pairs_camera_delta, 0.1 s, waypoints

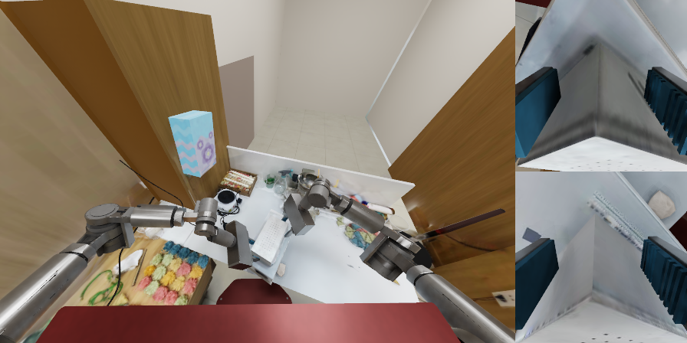R 128 262 668, -29 73 62, 21 68 -70, 57. L -14 333 605, 45 57 69, -21 -68 70, 58. Base. Camera 854, 1 -72 -70

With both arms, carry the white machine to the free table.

R: position x=+0 y=+0 z=+0 rotation rx=+0.2 ry=-0.4 rz=+0.1 grip=-2 | L: position x=+0 y=-1 z=+0 rotation rx=+0.2 ry=+0.1 rz=-0.4 grip=-2 | base forward=+6 left=+1 turn_left=+2.3
